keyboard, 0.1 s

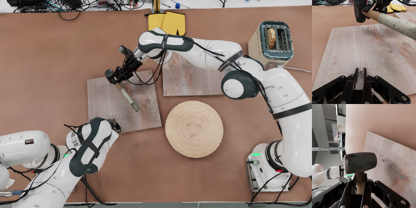R -241 923 476, -71 46 -54, 37 89 27, 25. L -267 1003 283, 3 70 72, 100 0 -3, 18. Camera 1034, -3 93 35, 100 3 0

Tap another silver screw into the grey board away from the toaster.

R> x24 L> x1
